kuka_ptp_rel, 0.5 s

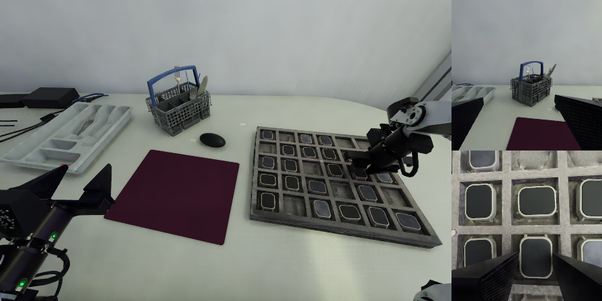R joints -19 108 65 -33 -3 -9, 360 -408 41, 21 -4 -98, -16 -99 1, 39. L joints 3 0 0 -1 1 -1, 241 296 202, 100 1 -4, 1 -100 2, 88. Camera 32 8 481, 69 1 -73, 1 -100 -1

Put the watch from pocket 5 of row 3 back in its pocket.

R: PTP_REL {A1 0.05, A2 0.01, A3 0.02, A4 -0.02, A5 0.01, A6 0.04}
R: GRIP(27.7)
